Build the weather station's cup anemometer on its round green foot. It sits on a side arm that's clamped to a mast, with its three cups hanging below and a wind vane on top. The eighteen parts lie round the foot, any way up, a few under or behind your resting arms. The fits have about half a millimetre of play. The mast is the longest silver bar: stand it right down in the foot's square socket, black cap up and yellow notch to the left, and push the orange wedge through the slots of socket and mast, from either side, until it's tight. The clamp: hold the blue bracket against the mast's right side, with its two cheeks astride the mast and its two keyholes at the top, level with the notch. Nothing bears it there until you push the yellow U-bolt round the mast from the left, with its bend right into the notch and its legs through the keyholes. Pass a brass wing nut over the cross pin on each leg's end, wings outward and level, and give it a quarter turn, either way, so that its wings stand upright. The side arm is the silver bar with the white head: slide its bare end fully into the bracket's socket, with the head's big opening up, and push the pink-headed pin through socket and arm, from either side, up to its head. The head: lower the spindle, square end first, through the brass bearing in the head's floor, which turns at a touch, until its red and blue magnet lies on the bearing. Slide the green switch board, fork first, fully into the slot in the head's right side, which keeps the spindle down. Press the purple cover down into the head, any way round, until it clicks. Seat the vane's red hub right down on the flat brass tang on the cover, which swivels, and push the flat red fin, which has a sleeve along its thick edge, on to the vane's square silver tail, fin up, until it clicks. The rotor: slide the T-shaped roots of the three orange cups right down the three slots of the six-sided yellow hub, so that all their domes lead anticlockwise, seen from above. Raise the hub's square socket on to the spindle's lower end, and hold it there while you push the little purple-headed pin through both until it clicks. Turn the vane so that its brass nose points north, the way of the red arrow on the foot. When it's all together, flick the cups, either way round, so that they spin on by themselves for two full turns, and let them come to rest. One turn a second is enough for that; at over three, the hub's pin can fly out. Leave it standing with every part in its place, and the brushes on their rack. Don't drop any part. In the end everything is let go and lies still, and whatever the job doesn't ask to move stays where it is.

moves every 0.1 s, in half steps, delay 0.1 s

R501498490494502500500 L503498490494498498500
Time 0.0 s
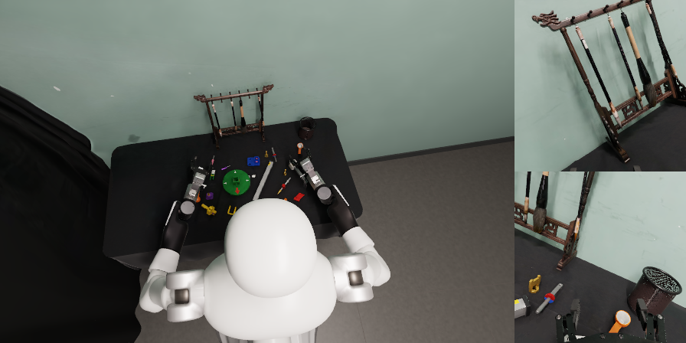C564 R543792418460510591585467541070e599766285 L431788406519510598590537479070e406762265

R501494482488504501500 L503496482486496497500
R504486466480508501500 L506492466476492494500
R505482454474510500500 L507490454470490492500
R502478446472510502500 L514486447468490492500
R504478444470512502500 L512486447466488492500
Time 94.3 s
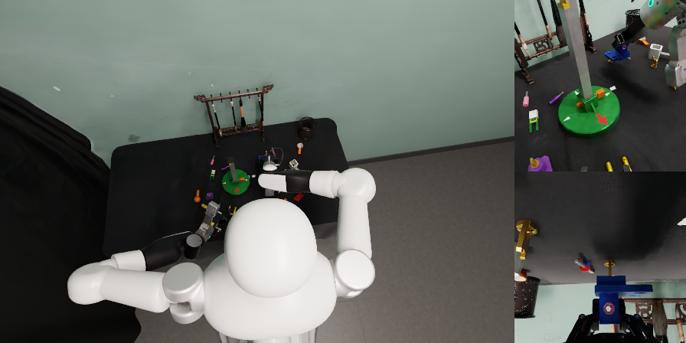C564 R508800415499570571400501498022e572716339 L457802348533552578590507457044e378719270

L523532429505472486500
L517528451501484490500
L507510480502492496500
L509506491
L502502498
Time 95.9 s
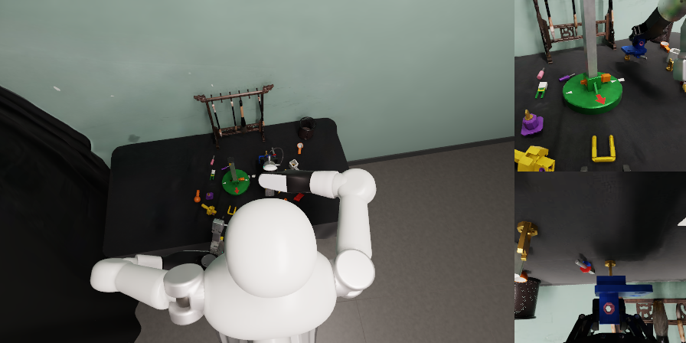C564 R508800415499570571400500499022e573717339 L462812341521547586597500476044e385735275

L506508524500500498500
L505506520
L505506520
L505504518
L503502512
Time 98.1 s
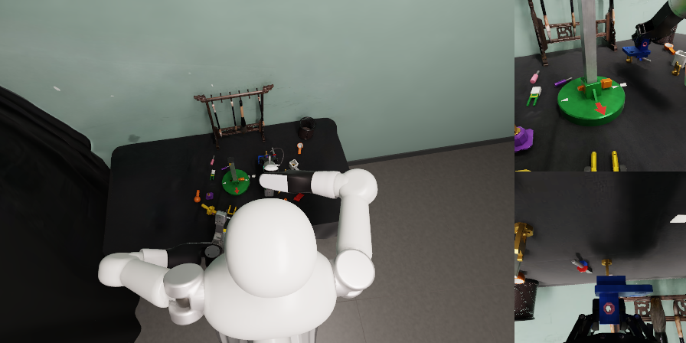C564 R507799414495570571400495498022e576717338 L464813349521546586597500476036e387735278

R472464472496498554490 L484424497500524502490
R472464468494498558490 L471414536500538502490
R470466466494498558490 L473414566500550502490
R470464468494498558490 L464404590504552504490
R470468466494496558490 L464406590504552504490
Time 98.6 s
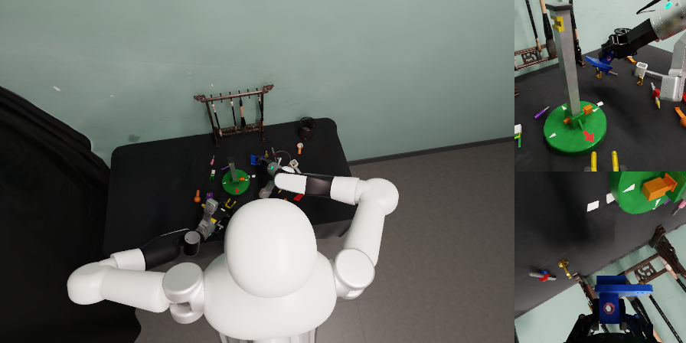C564 R498789408460561568415448496022e592720332 L462794354550549572583498444036e378717270

R472466468494498558490 L466404592504552502490
R472468466492498558490 L468406592504554502490
R470468466494496558490 L474406590504554502490
R472470468494498556490 L478408591504554502490
R470472466492498556490 L482414585504552502490
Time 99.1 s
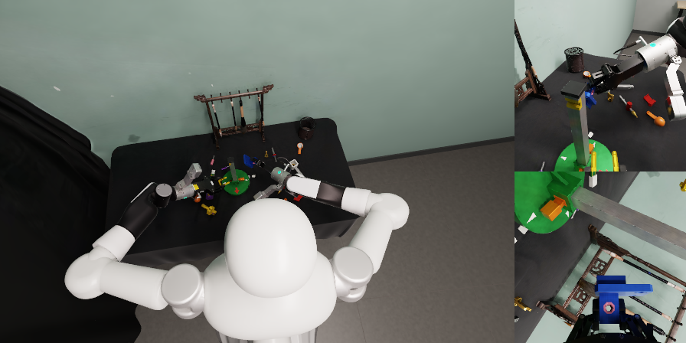C564 R489778400431534564453412496022e602729324 L456772373579549537544498410036e379711278

R468468466492496558490 L484420581504550502490
R474476470495496550490 L502446558502532502490
R476480474495498544490e488552477 L521468542502516500490
R471490480494498528490e483540487 L517490515500508500490
R471500488495500514490 L507496509
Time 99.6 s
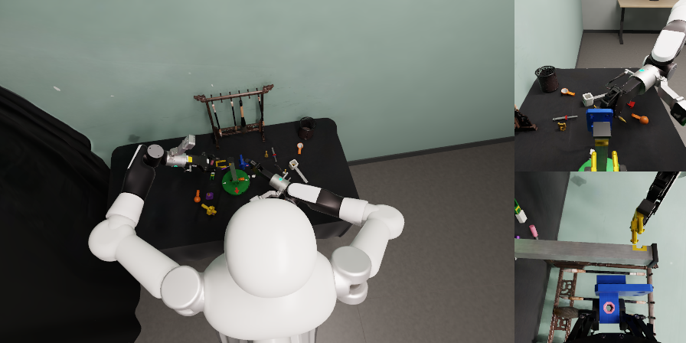C564 R482769393421503561496400500022e601740318 L455759386586550512514499401036e389709300

R480500495
R492500497 Le500490502
Le500490502
hold
hold
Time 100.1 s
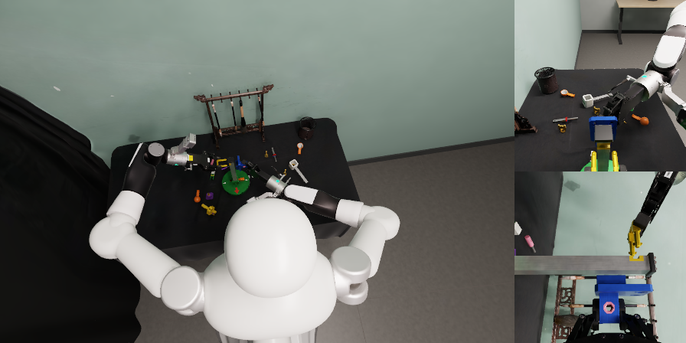C564 R479769392420501560500400501022e599743318 L456758386586550511514499401036e390708302

hold
hold
hold
hold
hold
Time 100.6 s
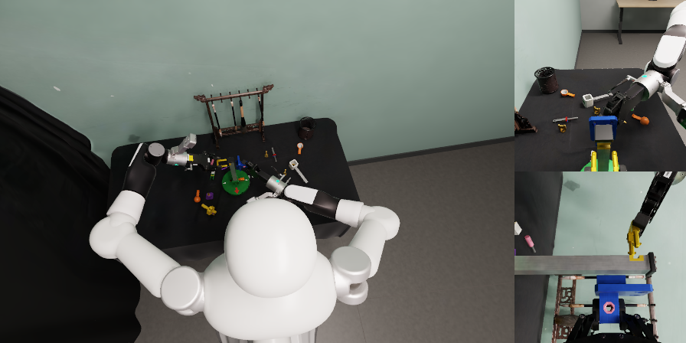C564 R479769392420501561500400501022e599743318 L456758386586550511514499401036e390708302

R496500500
R492498499500502500490
R494498500
R496500498
hold
hold
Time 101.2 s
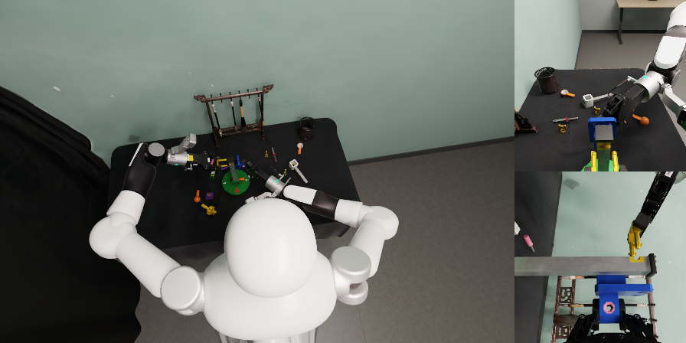C564 R478769392421501562500400501022e598743318 L456758387586550512514499401036e390708302

R496500498
R494498496
R496500498
R496500498
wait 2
R498500500
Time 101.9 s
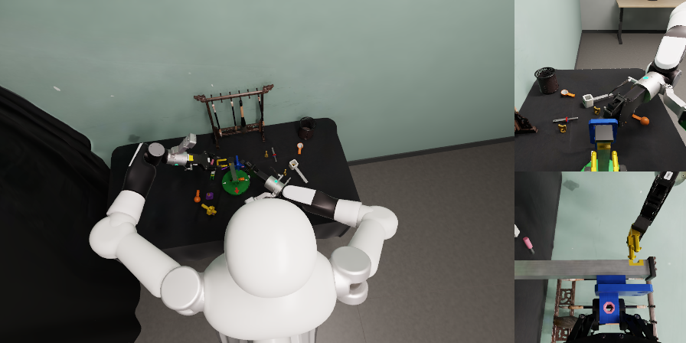C564 R477769392421501561500400501022e598743319 L456758387586550512514499401036e390708302

R494500500
R492500497
R492500499
R494502500500500498490
R494502500
R496500500
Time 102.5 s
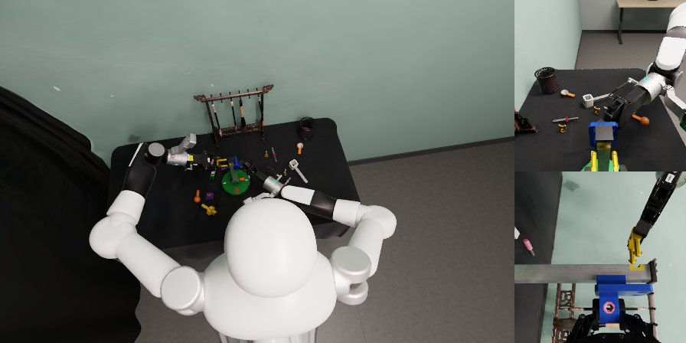C564 R475769391421501561500400501022e597744319 L456758387586550512514499401036e390708302

hold
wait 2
R496500500
R494500498
R492500497
R492500497
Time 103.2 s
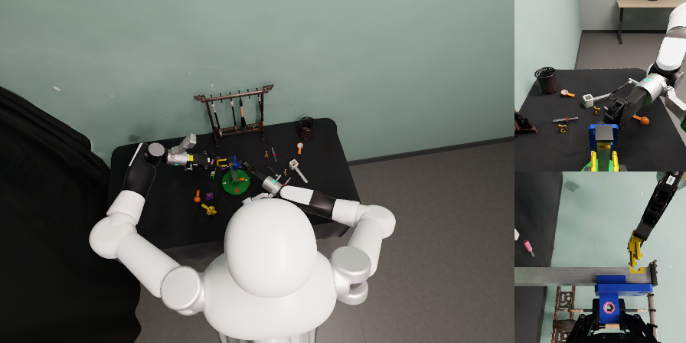C564 R474769391421501561499400501022e596744319 L456758387586550512514499401036e390708302

R496500498
hold
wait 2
L510500501
L518502501
L520502499
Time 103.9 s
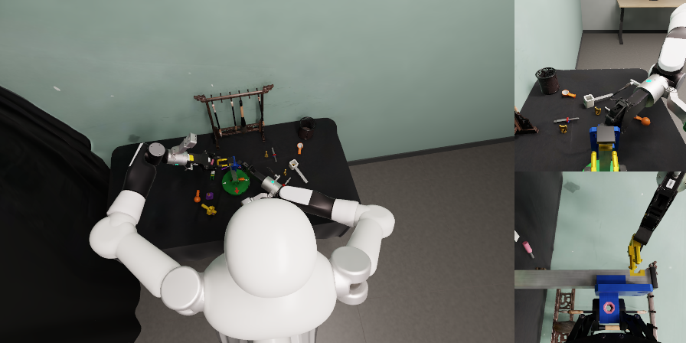C564 R474769391421501561499400501022e596744320 L457758387586550512514499401036e391708302

L512502499
L510502499500500498490
L514502499
L516502499
L516502501e505490508
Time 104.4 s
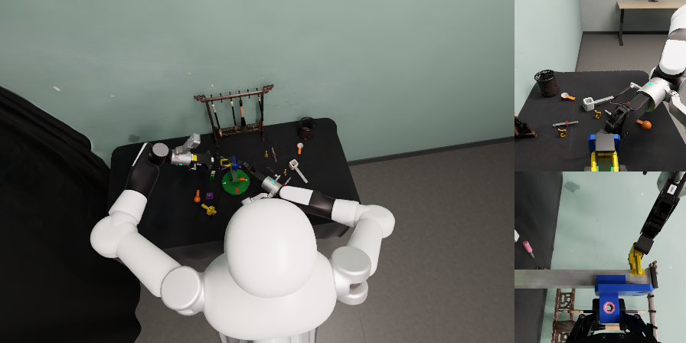C564 R474769391421501562499400501022e596744320 L460759387586549512514500401036e391708302

L510502501e504488506
L504500498
hold
hold
hold
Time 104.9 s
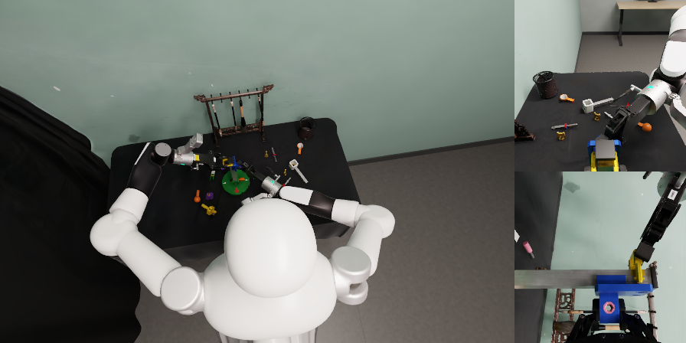C564 R474769391421501561499400501022e596744320 L462759387586549512514499401036e392707303

hold
L502500500
L506500502
L508500501
L512500501500502500490
L512500501
L512500501
L506500500
L504500500
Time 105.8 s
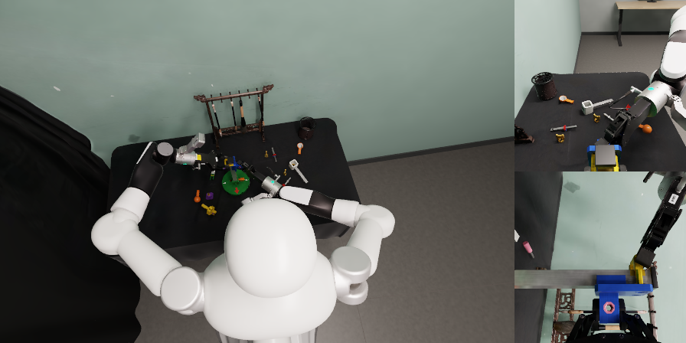C564 R474769391421501561499400501022e596744320 L464759387586549511513500401036e392707304

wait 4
L508500501
L512502503
L510500503
L510500501
L512500501
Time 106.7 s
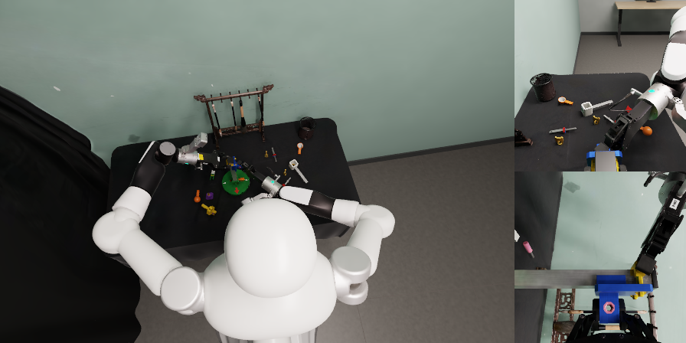C564 R474769391421501561499400501022e596744320 L466759388586549511513499401036e393707305

L514500501
L510500501
L506500500
hold
hold
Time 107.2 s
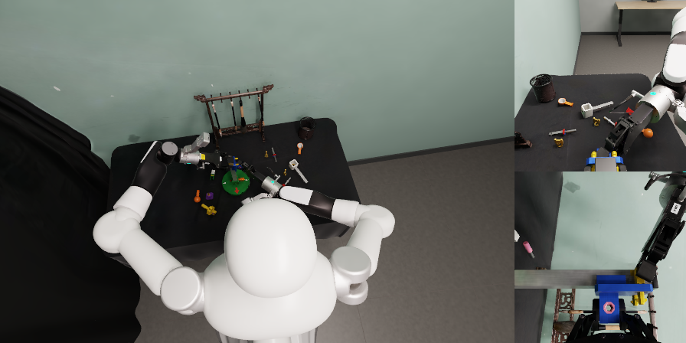C564 R474769391421501561499400501022e596744320 L468759388586549511513499401036e393707305

hold
R500500500500498500514
R500500500500498500510
R500500502500500500508
hold
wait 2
